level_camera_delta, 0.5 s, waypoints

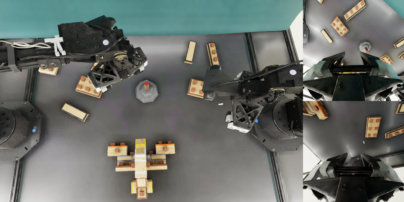R 242 552 148, 0 100 -1, 29 1 96, 50. L -90 535 234, -16 98 10, 83 7 55, 55. Camera 704, 1 96 29, 100 -1 0

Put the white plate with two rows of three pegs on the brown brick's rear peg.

R500500500500500500499 L390497596495464492501
